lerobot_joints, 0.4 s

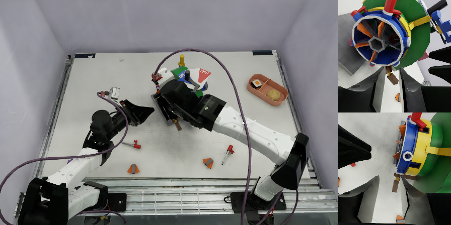R joints 56 92 92 -40 19 9, 281 34 262, 68 42 -60, 59 -81 9, 34. L joints -18 63 25 35 25 -48, 299 110 211, 74 -67 -4, -42 -50 76, 23. Camera -165 18 971, 51 2 -86, -1 -100 -2
{"right_j1.pos": 56.1, "right_j2.pos": 91.9, "right_j3.pos": 92.4, "right_j4.pos": -39.8, "right_j5.pos": 19.0, "right_j6.pos": 9.1, "right_grip.pos": 42, "left_j1.pos": -18.1, "left_j2.pos": 62.5, "left_j3.pos": 24.5, "left_j4.pos": 35.4, "left_j5.pos": 25.0, "left_j6.pos": -48.1, "left_grip.pos": 27}

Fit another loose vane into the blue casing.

{"right_j1.pos": 56.4, "right_j2.pos": 83.5, "right_j3.pos": 80.8, "right_j4.pos": -44.3, "right_j5.pos": 14.3, "right_j6.pos": 9.4, "right_grip.pos": 50, "left_j1.pos": -30.4, "left_j2.pos": 57.2, "left_j3.pos": 27.8, "left_j4.pos": 19.0, "left_j5.pos": 2.6, "left_j6.pos": -58.8, "left_grip.pos": 28}
